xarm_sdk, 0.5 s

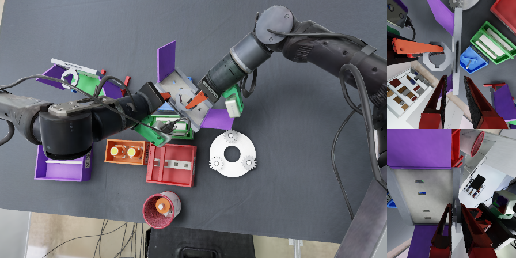R 428 -109 196, -42 77 -49, -62 15 77, 11. L 432 -44 214, 42 -30 -86, -41 78 -48, 29. Camera 297 -210 676, 13 19 -97, 1 -98 -19
right.set_servo_cartesian([428.3, -108.9, 195.5, 122.2, 24.1, -137.1])
right.set_gripper_position(112)
left.set_servo_cartesian([432.0, -43.7, 214.1, -150.9, 11.9, -145.5])
left.set_gripper_position(290)

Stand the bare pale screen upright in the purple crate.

right.set_servo_cartesian([428.4, -108.9, 195.6, 122.2, 24.1, -137.1])
right.set_gripper_position(0)
left.set_servo_cartesian([436.5, -48.2, 201.0, -151.1, 11.5, -145.5])
left.set_gripper_position(0)
